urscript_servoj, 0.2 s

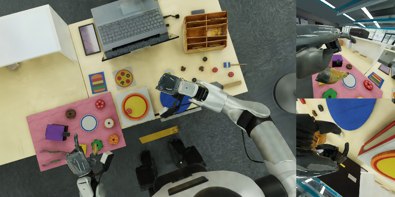R joints -53 -14 65 -66 51 22 -3, 424 -68 90, 6 6 -100, 62 78 8, 33, tips 27 107 127, 18 147 136, 2 107 74, -20 110 78, -39 109 74. L joints 15 25 -7 -105 -47 30 3, 324 338 190, 69 -27 -67, -70 -47 -53, 96, tips 56 -84 126, 70 -188 119, 28 -105 68, 7 -114 72, -12 -119 68. Camera 348 44 1263, 6 -2 -100, -34 -94 0
servoj([-0.9250, -0.2479, 1.1263, -1.1584, 0.8973, 0.3783, -0.0513]) # right
rq_move(163) # right
set_thumb([0.027, 0.107, 0.127]) # right
set_index([0.018, 0.147, 0.136]) # right
set_middle([0.002, 0.107, 0.074]) # right
set_ring([-0.020, 0.110, 0.078]) # right
set_little([-0.039, 0.109, 0.074]) # right
servoj([0.2624, 0.4298, -0.1191, -1.8334, -0.8151, 0.5275, 0.0592]) # left
rq_move(0) # left
set_thumb([0.056, -0.084, 0.126]) # left
set_index([0.070, -0.188, 0.119]) # left
set_middle([0.028, -0.105, 0.068]) # left
set_ring([0.007, -0.114, 0.072]) # left
set_little([-0.012, -0.119, 0.068]) # left

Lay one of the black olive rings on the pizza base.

servoj([-0.9023, -0.4654, 1.1323, -1.0558, 0.8552, 0.2240, -0.2217]) # right
rq_move(147) # right
set_thumb([0.027, 0.108, 0.127]) # right
set_index([0.018, 0.146, 0.136]) # right
